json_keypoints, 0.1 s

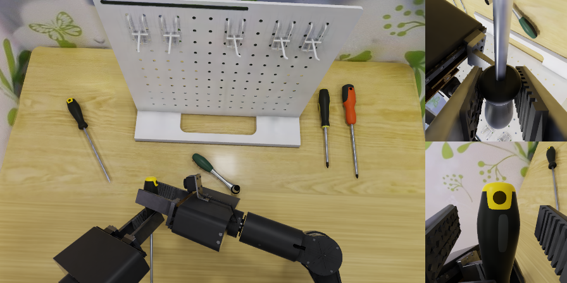R 459 -16 176, 36 92 -13, 33 -25 -91, 56. L 420 -11 161, 65 -63 -43, 26 71 -65, 21. Camera 399 -104 669, 29 -3 -96, -3 -100 2
{"right": {"points": [415.9, -126.9, 191.1, 446.6, -6.3, 210.5, 471.6, -25.5, 141.4]}, "left": {"points": [341.7, 64.5, 212.5, 425.4, 4.1, 147.9, 414.5, -25.6, 174.8]}}

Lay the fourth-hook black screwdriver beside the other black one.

{"right": {"points": [411.2, -136.0, 193.7, 441.8, -15.5, 213.3, 467.1, -34.8, 144.0]}, "left": {"points": [341.8, 64.6, 212.6, 422.5, -3.7, 154.9, 417.3, -18.0, 167.9]}}
